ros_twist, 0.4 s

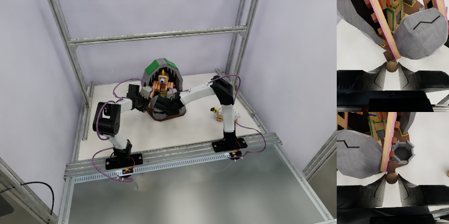R 255 -11 103, 83 -14 -55, -13 -99 6, 33. L 313 154 110, 64 -49 -60, -69 -71 -15, 32. Camera -687 178 999, 72 -13 -69, -18 -98 0

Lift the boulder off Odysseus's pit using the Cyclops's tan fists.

right_twist: {linear: {x: 0.000, y: 0.000, z: 0.001}, angular: {x: 0.00, y: 0.00, z: 0.00}}
right_gripper: {position: 0.000}
left_twist: {linear: {x: 0.001, y: 0.001, z: 0.001}, angular: {x: 0.00, y: -0.01, z: 0.01}}
left_gripper: {position: 0.000}
